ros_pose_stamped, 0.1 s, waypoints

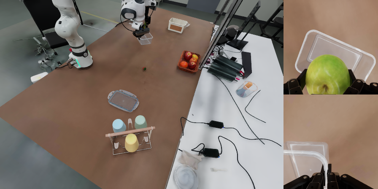R 340 -100 161, -10 30 -95, -68 -72 -15, 6. L 332 -8 236, 0 0 -100, 94 -33 0, 79. Camera 835 -1111 772, -22 55 -81, 89 45 6
right_pose: {position: {x: 0.3404, y: -0.1004, z: 0.1605}, orientation: {x: -0.921, y: 0.355, z: 0.101, w: 0.121}}
right_gripper: {position: 0.0063}
left_pose: {position: {x: 0.3318, y: -0.0078, z: 0.2364}, orientation: {x: -0.817, y: -0.577, z: 0.002, w: 0.001}}
left_gripper: {position: 0.0792}

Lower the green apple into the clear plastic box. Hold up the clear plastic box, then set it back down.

right_pose: {position: {x: 0.3391, y: -0.1018, z: 0.1600}, orientation: {x: -0.920, y: 0.357, z: 0.104, w: 0.121}}
right_gripper: {position: 0.0001}
left_pose: {position: {x: 0.3308, y: -0.0060, z: 0.2372}, orientation: {x: -0.816, y: -0.578, z: -0.001, w: 0.002}}
left_gripper: {position: 0.0387}
